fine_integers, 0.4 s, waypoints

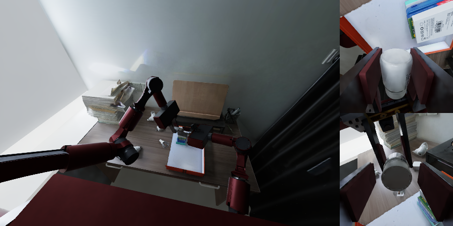R 511 17 199, 34 89 -31, 87 -42 -25, 47. L 526 58 189, -15 -44 -88, 94 -35 1, 29. Base. Head 10 42. Camera 94 11 704, 73 13 -67, 18 -98 0
51051,1731,19865,-18255,-9287,-11030,4675,52574,5760,18856,23017,15966,-5627,2875,0,0,0,1759,7316

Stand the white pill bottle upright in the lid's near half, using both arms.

51177,2188,19748,-18257,-9288,-11034,3751,52594,5743,18884,23011,15959,-5611,2300,-3,-1,-3,1749,7309
